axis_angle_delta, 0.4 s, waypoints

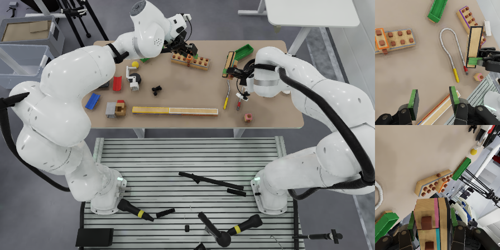R 487 -198 159, 54 63 -57, -15 73 67, 48. L 515 -11 250, 15 -53 -83, -47 -78 41, 50. Camera -192 -1 1043, 41 1 -91, 0 -100 -1

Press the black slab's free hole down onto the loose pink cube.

right position: 0.6 1.1 0.5; rotation: 0.83 0.26 -0.49 6.0; gripper: 0.8
left position: -0.8 3.2 -0.1; rotation: 0.77 0.27 0.58 2.3; gripper: 5.0
